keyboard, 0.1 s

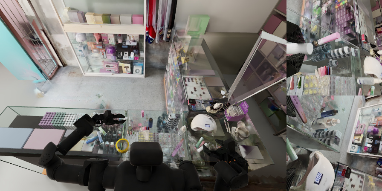R 455 936 358, -26 59 77, 94 -3 34, 95. L -160 998 574, 80 51 31, 23 21 -95, 20. Camera 1114, 0 77 64, 100 0 0

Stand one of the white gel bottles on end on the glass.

L> d11 f3 w22 k1 q4 l6 x20
